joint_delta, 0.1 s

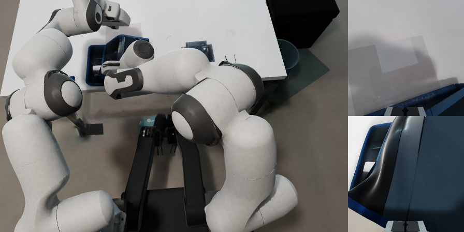R joints 18 32 18 -114 20 171 51, 569 135 92, 26 41 -87, 16 -91 -38, 2. L joints 15 56 -28 -65 10 129 56, 802 173 115, 18 -26 -95, -30 -93 20, 3. Camera 2 -49 983, 37 -2 -93, -8 -100 -1

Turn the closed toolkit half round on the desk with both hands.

R541472481427566592607498 L457581516611490479448497
